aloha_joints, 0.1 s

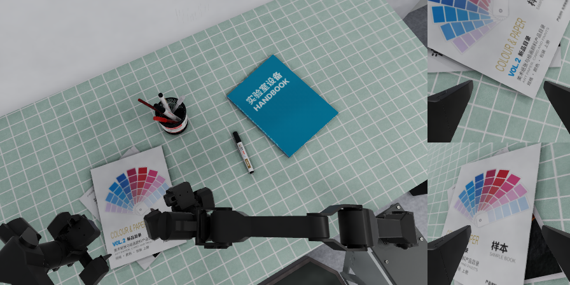R joints 60 137 111 -25 19 62, 349 201 71, 58 35 -73, 0 -90 -43, 86. L joints 25 121 98 -77 17 101, 349 405 78, -4 -34 -94, -96 -25 13, 86. Camera 230 121 908, 24 -13 -96, -49 -87 -1
[0.435, 2.117, 1.703, -1.348, 0.297, 1.757, 1.00, 1.055, 2.390, 1.943, -0.444, 0.338, 1.081, 1.00]

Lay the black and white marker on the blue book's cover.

[0.436, 2.086, 1.696, -1.356, 0.290, 1.764, 1.00, 1.057, 2.386, 1.957, -0.472, 0.346, 1.080, 1.00]
